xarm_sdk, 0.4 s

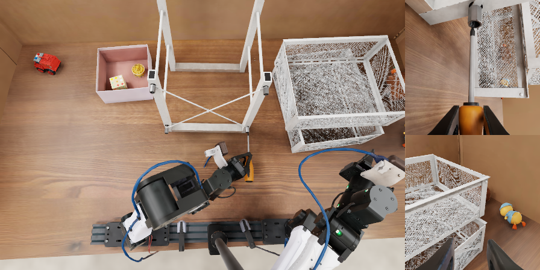R 175 -405 256, 75 -64 -18, -65 -76 0, 28. L 234 -110 64, 65 -72 -26, 1 -34 94, 20. Camera 19 47 893, 33 -1 -94, -2 -100 0
right.set_servo_cartesian([175.3, -405.4, 256.4, 179.5, -79.6, -40.2])
right.set_gripper_position(246)
left.set_servo_cartesian([233.6, -110.3, 64.3, 105.6, -12.3, 38.7])
left.set_gripper_position(179)

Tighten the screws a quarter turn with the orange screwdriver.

right.set_servo_cartesian([175.3, -405.3, 256.3, 179.8, -79.5, -40.5])
right.set_gripper_position(247)
left.set_servo_cartesian([240.2, -110.7, 65.4, 105.3, -12.6, 39.4])
left.set_gripper_position(0)
